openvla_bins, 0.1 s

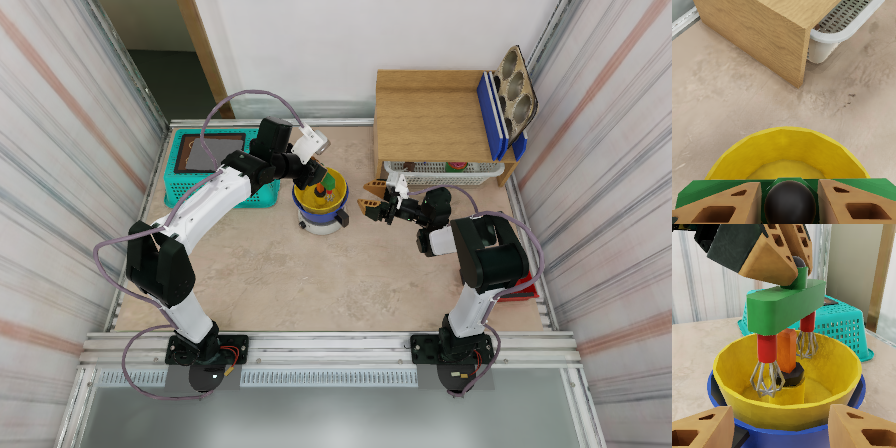R 74 -75 937, -93 -33 16, 37 -82 45, 39. L -43 -142 921, 62 -10 78, 62 67 -40, 22. Camera 960, -1 -48 -88

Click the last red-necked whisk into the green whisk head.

128 128 128 128 128 128 107 128 128 129 128 128 128 0
